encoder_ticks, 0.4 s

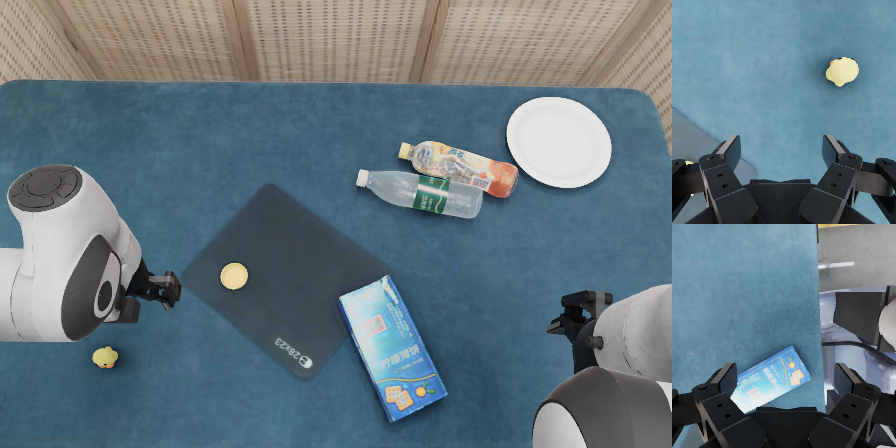R joints 1 -40 -1 -154 0 112 44, 323 -248 293, -3 1 -100, -100 -1 3, 85. L joints -18 0 27 -153 3 144 134, 370 317 86, -16 0 -99, -14 99 3, 72. Camera 250 8 867, 35 3 -94, 13 -99 2
2057,1592,2039,292,2051,3326,2553,85,1848,2045,2358,305,2087,3683,3568,72

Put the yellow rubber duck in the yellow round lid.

2057,1592,2039,292,2051,3326,2553,85,1935,1942,2418,189,2195,3758,3615,72
